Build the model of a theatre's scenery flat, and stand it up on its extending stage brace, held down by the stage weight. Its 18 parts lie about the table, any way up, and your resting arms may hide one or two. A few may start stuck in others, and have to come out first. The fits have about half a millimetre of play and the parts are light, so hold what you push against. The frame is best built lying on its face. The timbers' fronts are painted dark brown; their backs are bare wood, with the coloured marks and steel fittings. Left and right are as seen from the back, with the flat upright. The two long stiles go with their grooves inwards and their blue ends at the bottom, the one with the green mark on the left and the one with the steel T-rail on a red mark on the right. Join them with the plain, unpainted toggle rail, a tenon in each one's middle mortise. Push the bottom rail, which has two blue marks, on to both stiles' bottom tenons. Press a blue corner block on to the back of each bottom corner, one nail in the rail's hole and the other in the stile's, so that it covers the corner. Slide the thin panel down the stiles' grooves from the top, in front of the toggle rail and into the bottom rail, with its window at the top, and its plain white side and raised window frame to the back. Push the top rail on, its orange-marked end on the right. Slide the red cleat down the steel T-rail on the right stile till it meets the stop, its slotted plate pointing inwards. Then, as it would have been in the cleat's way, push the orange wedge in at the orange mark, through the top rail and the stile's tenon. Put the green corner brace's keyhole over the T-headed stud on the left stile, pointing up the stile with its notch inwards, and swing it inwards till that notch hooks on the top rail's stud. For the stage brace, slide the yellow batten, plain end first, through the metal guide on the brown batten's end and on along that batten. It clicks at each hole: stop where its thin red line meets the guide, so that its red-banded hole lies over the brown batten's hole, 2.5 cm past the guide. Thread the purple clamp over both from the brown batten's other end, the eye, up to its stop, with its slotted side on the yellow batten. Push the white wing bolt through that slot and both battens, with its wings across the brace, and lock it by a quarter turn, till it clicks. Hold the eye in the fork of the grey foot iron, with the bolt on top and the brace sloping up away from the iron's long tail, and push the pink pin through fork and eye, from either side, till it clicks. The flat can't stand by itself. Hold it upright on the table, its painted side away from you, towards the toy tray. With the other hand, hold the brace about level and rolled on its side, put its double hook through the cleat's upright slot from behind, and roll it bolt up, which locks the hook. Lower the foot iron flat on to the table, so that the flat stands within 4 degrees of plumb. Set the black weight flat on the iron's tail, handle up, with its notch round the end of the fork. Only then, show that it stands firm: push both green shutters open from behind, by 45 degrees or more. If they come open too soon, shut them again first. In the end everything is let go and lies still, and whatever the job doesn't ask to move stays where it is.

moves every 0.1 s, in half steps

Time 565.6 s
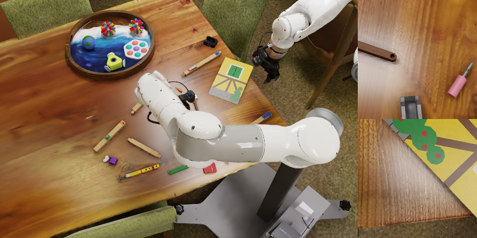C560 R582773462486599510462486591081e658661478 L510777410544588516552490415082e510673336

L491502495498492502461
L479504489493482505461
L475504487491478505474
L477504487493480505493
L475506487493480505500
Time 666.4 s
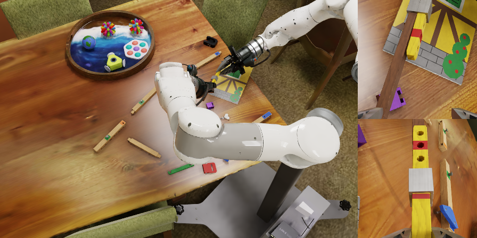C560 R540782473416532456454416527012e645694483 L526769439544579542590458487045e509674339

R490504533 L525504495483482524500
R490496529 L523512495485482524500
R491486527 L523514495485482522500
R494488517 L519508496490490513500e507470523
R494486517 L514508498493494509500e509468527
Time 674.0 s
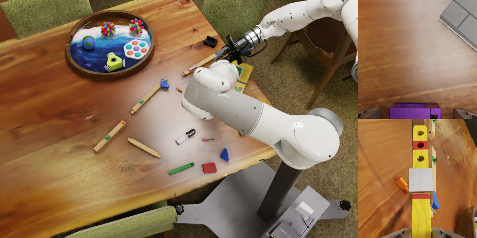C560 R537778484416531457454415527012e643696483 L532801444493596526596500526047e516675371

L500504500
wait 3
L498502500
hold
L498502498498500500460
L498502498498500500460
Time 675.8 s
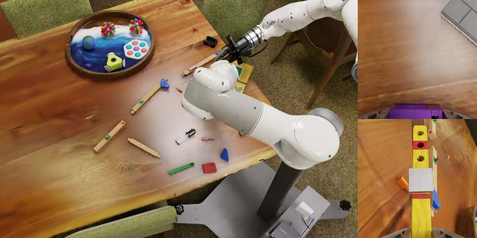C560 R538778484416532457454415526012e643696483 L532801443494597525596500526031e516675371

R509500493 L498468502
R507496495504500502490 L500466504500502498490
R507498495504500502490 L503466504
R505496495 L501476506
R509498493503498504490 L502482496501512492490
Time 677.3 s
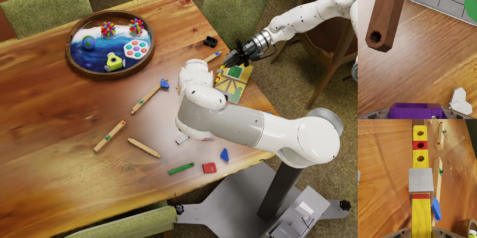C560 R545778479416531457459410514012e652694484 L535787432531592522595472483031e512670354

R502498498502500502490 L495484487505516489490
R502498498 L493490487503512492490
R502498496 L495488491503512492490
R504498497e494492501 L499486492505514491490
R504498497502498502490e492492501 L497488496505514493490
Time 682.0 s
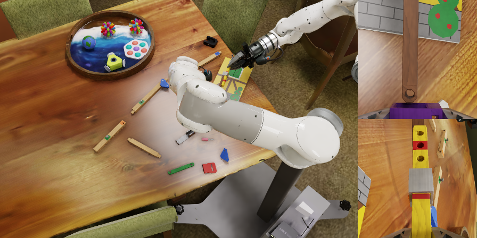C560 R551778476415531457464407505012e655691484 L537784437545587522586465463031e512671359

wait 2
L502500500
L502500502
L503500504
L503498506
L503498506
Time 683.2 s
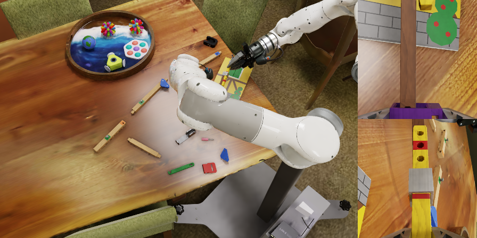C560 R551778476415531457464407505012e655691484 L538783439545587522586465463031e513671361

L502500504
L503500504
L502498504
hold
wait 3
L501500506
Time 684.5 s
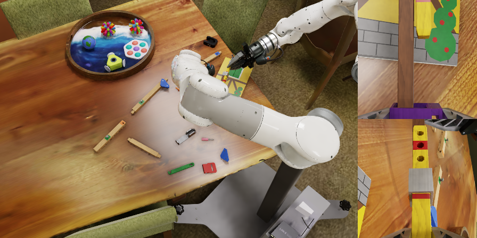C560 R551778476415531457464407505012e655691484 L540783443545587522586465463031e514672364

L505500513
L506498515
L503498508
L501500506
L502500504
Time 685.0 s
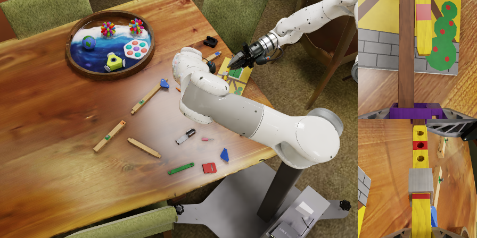C560 R551778476415531457464407505012e655691484 L541782446545587522586465463031e514672366

L503500506
L503500506
L503500506
L501500506
L501500506
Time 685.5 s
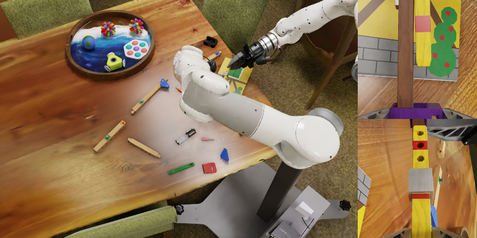C560 R551778476415531457464407505012e655691484 L541782447545587522586465463031e515672367

L503500504
L503498504
L503500506
L503500506
L503500506
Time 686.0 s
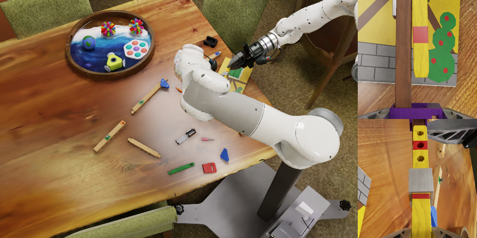C560 R551778476415531457464407505012e655691484 L542782449545587522586465463031e515672368

L501500506
L501500506
L503500506
L503498506
L503498504
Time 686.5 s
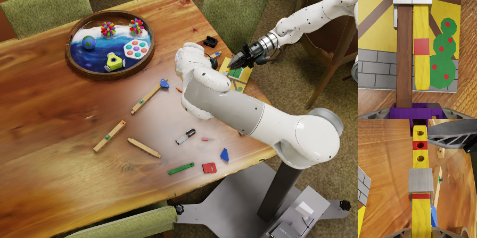C560 R551778476415531457464407505012e655691484 L543782450545587522586465463031e516673370

L503500504
L503500506
L503500506
L502498504
hold
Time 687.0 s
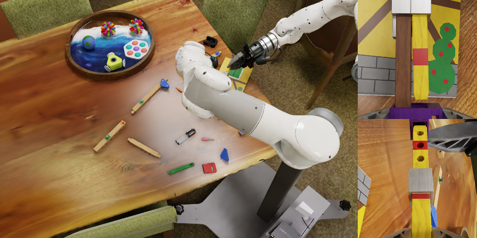C560 R551778476415531457464407505012e655691484 L543782452545587522586465463031e516673371

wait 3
L502498500498500500490
L504498502496498502490
L503496504496498502490
L501496506
L501496506
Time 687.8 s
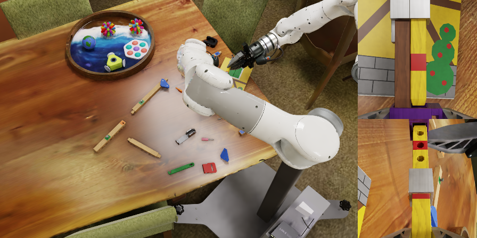C560 R551778476415531457464407505012e655691484 L544781452544587520587464465031e517673372

L501498506
L501498506
L503498506
L503500506
L503498506
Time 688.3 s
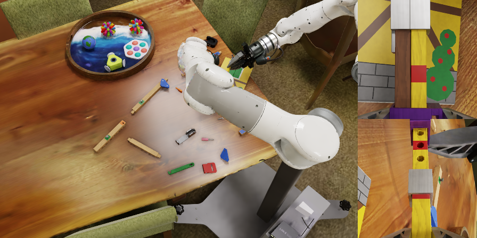C560 R551778476415531457464407505012e655691484 L544781454544587520587465465031e518673373

L503498506
L503500504
L503500506
L503500506
L503498506
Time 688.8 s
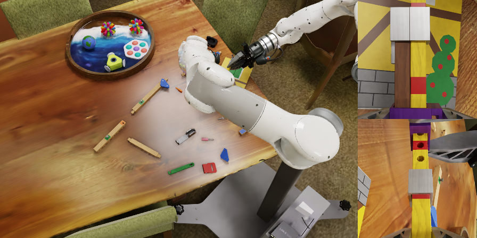C560 R551778476415531457464407505012e655691484 L545781455544587521587465465031e518673375

L502498504
L503500506
L503500508
L503498506
L503498504
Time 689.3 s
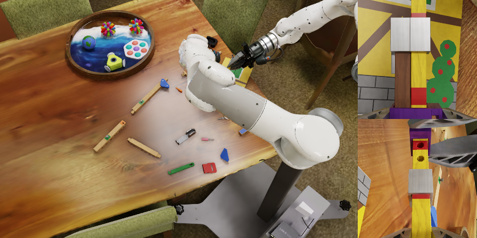C560 R551778476415531457464407505012e655691484 L545781457544587520587465465031e519673376

L503498506
L503498508
L503498508
L503498506
L503498506
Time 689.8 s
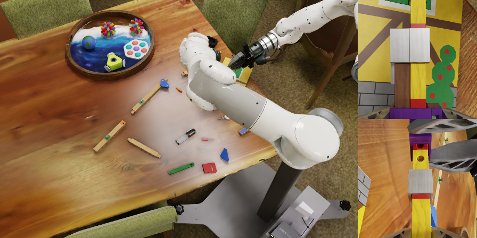C560 R551778476415531457464407505012e655691484 L546780458544588520587465465031e520674377

L503498508
L503498508
L503498506
L503498506
L503498508
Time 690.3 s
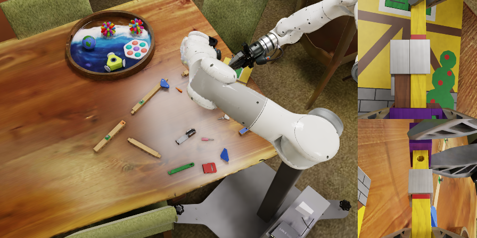C560 R551778476415530457464407505012e655691484 L546780460544588520587465465031e520674378

L503498506
L503498504
L503498504
L503498506
L502498504
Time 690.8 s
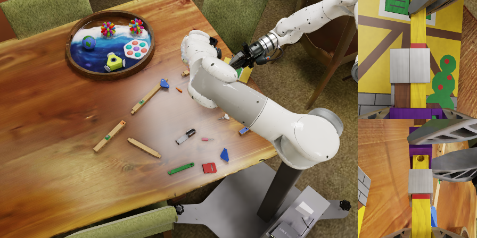C560 R551778476415531457464407505012e655691484 L547780461544588520587465465031e521674379

hold
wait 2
L502500500498500500514
L502500500500500500512
L502500500500500500510
hold
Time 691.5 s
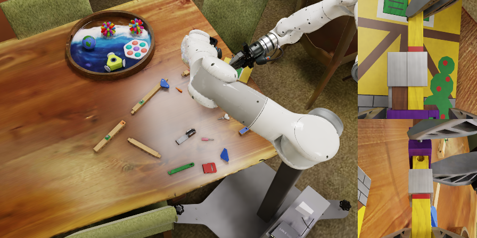C560 R551778476415531457464407505012e655691484 L547780461544587520587464465041e521674379

hold
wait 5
L489470495
L477438489502500500500
L479436489509514505500
L492454485511528511500
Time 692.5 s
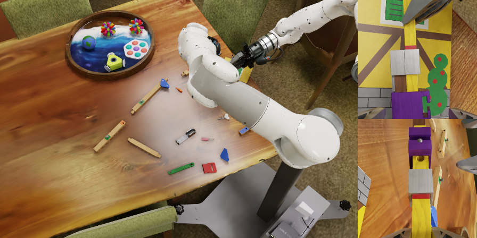C560 R551778476415531457464407505012e655691484 L544771460544588521586467461041e520669376

L502478484510534513505
L503492488512534514505
L506502485512536514500
L506500487512536514500
L506500487511534511500
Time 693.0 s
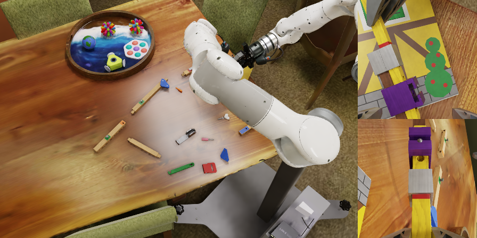C560 R551778476415531457464407505012e655691484 L545768457538591518570485430046e522662375

L506502487511536511500
L504504486510536513500
L506504487510536513500
L506504487511536511500
L504504486511536511500
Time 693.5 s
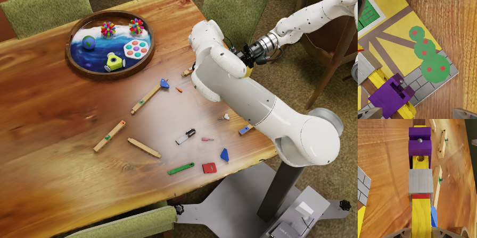C560 R551778476415531457464407505012e655691484 L546768454534593516544499410046e523659374

L503504488508536513500
L503504488508536513500
L505504489509536511500
L503506488509536511500
L503506488509538511500
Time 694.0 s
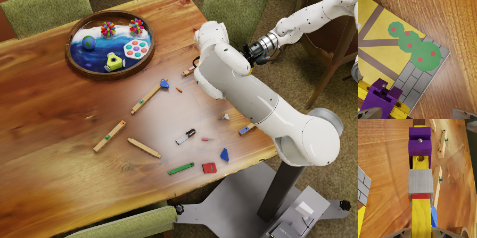C560 R551778476415531457464407505012e655691484 L546770451528595513511510401046e525656374

L503506488509538511500
L503506488509536511500
L505506489507538511500
L505506489507538511500
L505506489507536511500
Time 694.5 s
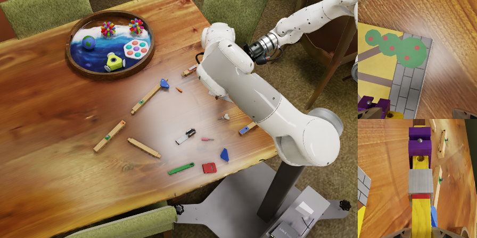C560 R551778476415531457464407505012e655691484 L547771449523597511476517404046e526654375

L504508486505538511500
L505508489505538511500
L505508489505538511500
L506508487505538509500
L503510488505538509500
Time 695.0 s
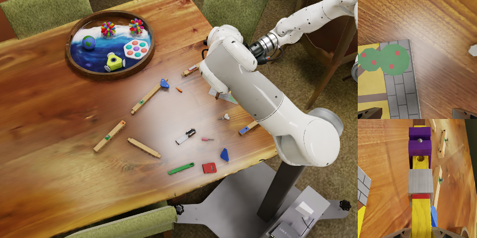C560 R551778476415531457464407505012e655691484 L548773446517598509443517420046e528652375

L503510488503538508500
L505508489503538508500
L505508489503538508500
L507510489503538508500
L509510489501540508500
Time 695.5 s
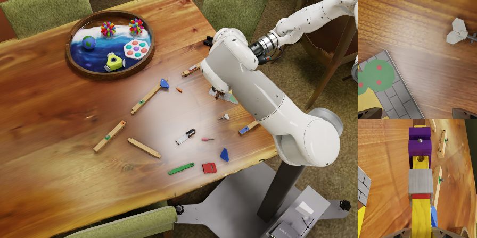C560 R551778476415531457464407505012e655691484 L548776443511599507418513445046e528652376

L511510489501540508500
L511512489501538506500
L512512487501540506500
L509512489501540506500
L509512489499538506500
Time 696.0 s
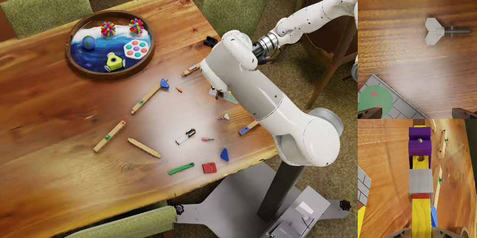C560 R551778476415531457464407505012e655691484 L548778441506600505404507474046e528653377

L509514489497538506500
L511516489497540506500
L511516489499540506500
L512516487497538506500
L510516487498538504500
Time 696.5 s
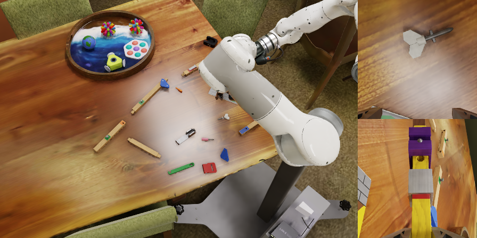C560 R551778476415531457464407505012e655691484 L549782439500600502400500509046e528656378

L509514489498540504500
L510514487497538506500e520488517
L509508493500522504500e528478519
L499500488496522503500
L499496488494532503500
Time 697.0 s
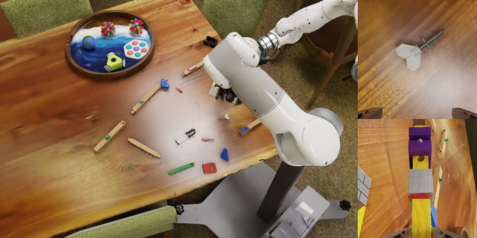C560 R551778476415531457464407505012e655691484 L550784436497600500408497540046e531654381

L503494490493536505500e529476514
L507492493495536505500e540468519
L499492490495538505500
L500494486493538505500
L502494486493536505500e535476514
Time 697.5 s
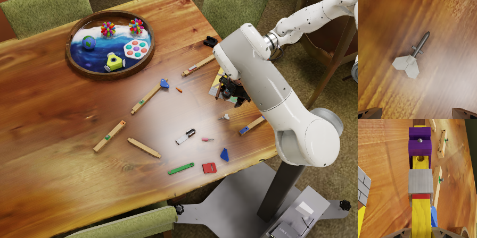C560 R551778476415531457464407505012e655691484 L551782435492600498425496566046e536650383

L504494486493536505500e540474515
L498494486493536507500
L501494488493536505500
L501494488491536505500
L502494486493536505500
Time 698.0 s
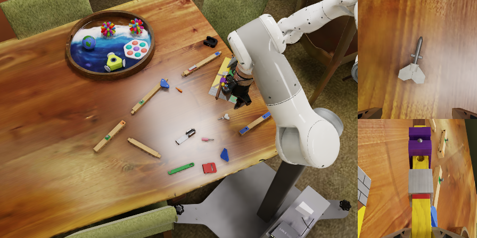C560 R551778476415531457464407505012e655691484 L552781432487599496451497587046e545645386

L501494488493536505500
L502494486493536505500
L499496490496522503500
L499498492498506502500
hold
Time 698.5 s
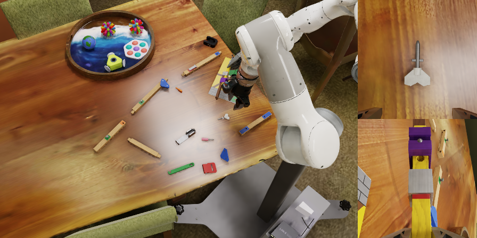C560 R551778476415531457464407505012e655691484 L553780430483598496472499596046e549643387

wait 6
L498512500
L498522500
L496530498
L496530500
L496530500
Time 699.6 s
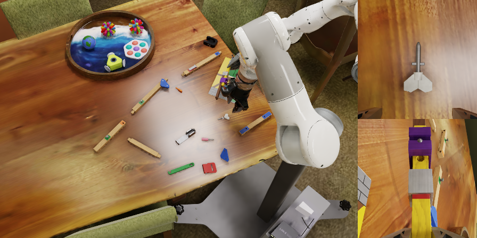C560 R551778476415531457464407505012e655691484 L552785430483598496472499596046e548646389

L496530498
L494530499
L494528499
L496518500
L498516500
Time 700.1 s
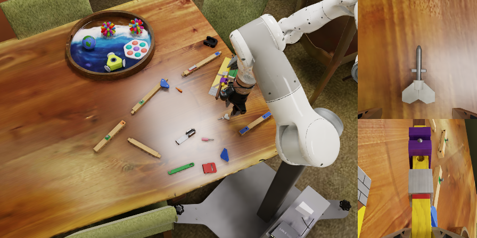C560 R551778476415531457464407505012e655691484 L551791430483598496472499596046e547650392

L498520500
L498520500
L500516500
L500512500
L498510500
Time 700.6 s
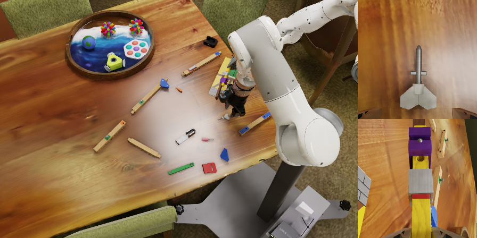C560 R551778476415531457464407505012e655691484 L551795430483598496472499596046e546653394

L498510500
L500510500
L500510500e488514501
L498510500e486514500
L502508500
